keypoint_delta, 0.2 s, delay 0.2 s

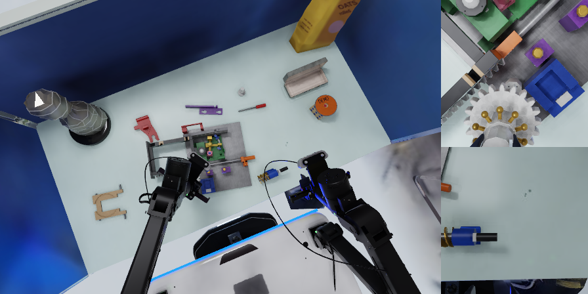R 253 773 35, -17 88 44, 93 0 36, 22. L -100 846 21, 14 97 22, 83 1 -56, 18. Camera 968, 0 99 15, 100 0 0

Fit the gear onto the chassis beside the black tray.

R500500500496500498504500502 L511503507487500510517500491
